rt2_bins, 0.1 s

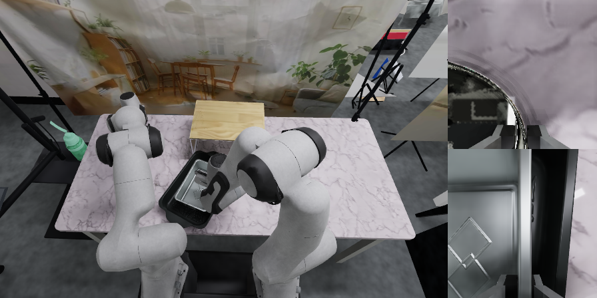R 315 34 76, 4 8 -100, -36 -93 -9, 3. L 691 468 13, 0 0 -100, 99 11 0, 9. Camera -180 -26 1122, 57 2 -82, 4 -100 0

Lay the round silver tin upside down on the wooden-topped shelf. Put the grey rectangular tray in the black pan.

0 128 128 127 128 128 128 255 128 128 128 128 128 128 255
